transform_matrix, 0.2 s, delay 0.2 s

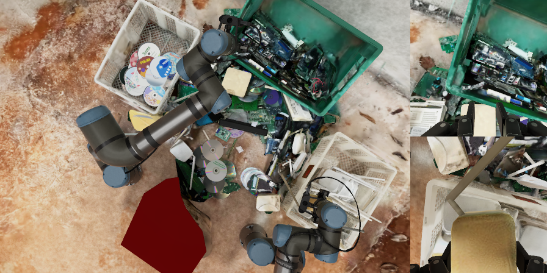R 323 -480 290, 4 -19 -98, 99 17 0, 76. L 741 148 425, 44 -14 -88, 15 -96 23, 32. Camera 324 57 1482, 3 3 -100, 46 -89 -1
right matrix: -0.166 0.985 0.036 0.323 0.967 0.170 -0.189 -0.480 -0.193 0.004 -0.981 0.290; gripper: 0.076
left matrix: 0.883 0.153 0.444 0.741 0.238 -0.961 -0.143 0.148 0.404 0.232 -0.885 0.425; gripper: 0.032

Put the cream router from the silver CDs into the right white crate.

right matrix: -0.167 0.985 0.032 0.308 0.964 0.170 -0.203 -0.576 -0.205 -0.003 -0.979 0.229; gripper: 0.036
left matrix: 0.883 0.153 0.444 0.741 0.238 -0.961 -0.143 0.148 0.404 0.232 -0.885 0.426; gripper: 0.031
